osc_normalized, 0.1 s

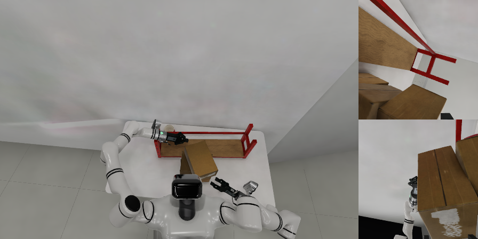R 185 -163 255, 47 86 19, -7 25 -97, 62. L 412 -7 314, 1 -92 -40, 33 -37 87, 0. Camera -113 19 1331, 55 2 -83, 1 -100 -1

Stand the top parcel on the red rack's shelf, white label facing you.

[0.001, -0.025, 0.002, -0.018, 0.000, -0.004, -1.00, -0.009, 0.030, 0.012, -0.011, 0.023, 0.017, 1.00]
